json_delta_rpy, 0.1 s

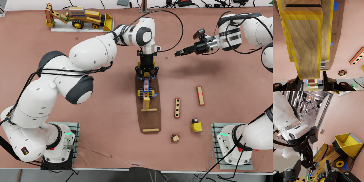R 475 -193 181, -22 97 -12, 35 -4 -94, 53. L 319 -11 131, -69 -2 -73, -1 -100 4, 44. Camera -49 27 1057, 31 3 -95, 0 -100 -3

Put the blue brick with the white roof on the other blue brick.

{"right": {"grip": 0.59}, "left": {"position": {"x": 1.7, "y": 1.6, "z": 7.7}, "rotation": {"roll": -0.2, "pitch": -0.1, "yaw": 0.0}}}
